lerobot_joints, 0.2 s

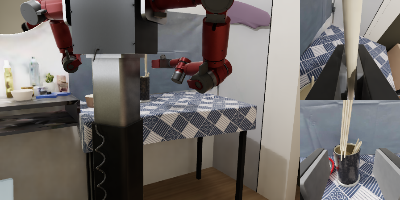R joints 124 -98 29 61 -32 -1 -121, 477 37 245, 58 81 -9, 81 -58 -2, 45. L joints -115 -83 138 -111 -3 58 -41, 577 163 337, 74 -54 -40, -46 -84 29, 5. Camera -817 -560 295, 88 44 -18, 45 -89 0
{"right_j1.pos": 124.4, "right_j2.pos": -98.0, "right_j3.pos": 29.0, "right_j4.pos": 60.8, "right_j5.pos": -32.3, "right_j6.pos": -1.4, "right_j7.pos": -120.6, "right_grip.pos": 57, "left_j1.pos": -115.4, "left_j2.pos": -83.2, "left_j3.pos": 138.0, "left_j4.pos": -111.1, "left_j5.pos": -2.8, "left_j6.pos": 58.5, "left_j7.pos": -41.1, "left_grip.pos": 6}

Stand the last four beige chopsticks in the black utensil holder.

{"right_j1.pos": 124.4, "right_j2.pos": -98.0, "right_j3.pos": 29.0, "right_j4.pos": 60.8, "right_j5.pos": -32.3, "right_j6.pos": -1.4, "right_j7.pos": -120.6, "right_grip.pos": 55, "left_j1.pos": -120.4, "left_j2.pos": -81.4, "left_j3.pos": 140.2, "left_j4.pos": -109.9, "left_j5.pos": -2.3, "left_j6.pos": 62.5, "left_j7.pos": -38.1, "left_grip.pos": 0}
